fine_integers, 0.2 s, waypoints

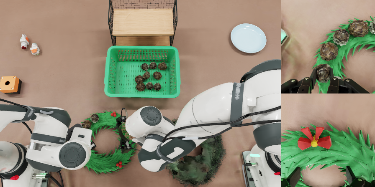R 92 125 32, -7 41 -91, -98 -18 -1, 89. L 21 270 81, 13 19 -97, 59 -80 -7, 30. Camera -83 5 1051, 36 1 -93, -1 -100 -2
9197,12507,3188,-21731,18000,4739,8900,2062,27004,8067,-28436,-9247,-2786,2998

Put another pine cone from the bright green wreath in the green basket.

9105,12222,1615,-21963,18008,4586,8900,1944,27090,8061,-28431,-9277,-2743,0
